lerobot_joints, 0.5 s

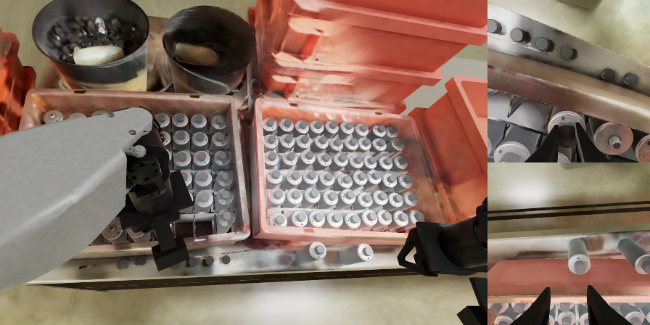R joints -58 -66 85 121 26 24 76, 397 -233 177, -7 1 -100, 16 99 0, 31. L joints 58 46 -85 -91 -19 -29 76, 517 168 98, -19 -7 -98, -26 96 -2, 14. Camera 392 141 602, 40 -24 -88, -14 -97 20
{"right_j1.pos": -58.4, "right_j2.pos": -66.4, "right_j3.pos": 85.2, "right_j4.pos": 120.7, "right_j5.pos": 26.3, "right_j6.pos": 24.1, "right_j7.pos": 76.1, "right_grip.pos": 34, "left_j1.pos": 58.3, "left_j2.pos": 46.1, "left_j3.pos": -84.8, "left_j4.pos": -91.2, "left_j5.pos": -19.0, "left_j6.pos": -29.1, "left_j7.pos": 75.9, "left_grip.pos": 15}

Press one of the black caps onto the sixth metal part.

{"right_j1.pos": -58.4, "right_j2.pos": -66.4, "right_j3.pos": 85.2, "right_j4.pos": 120.7, "right_j5.pos": 26.3, "right_j6.pos": 24.1, "right_j7.pos": 76.1, "right_grip.pos": 36, "left_j1.pos": 58.0, "left_j2.pos": 46.1, "left_j3.pos": -85.2, "left_j4.pos": -91.0, "left_j5.pos": -18.5, "left_j6.pos": -29.3, "left_j7.pos": 75.6, "left_grip.pos": 33}
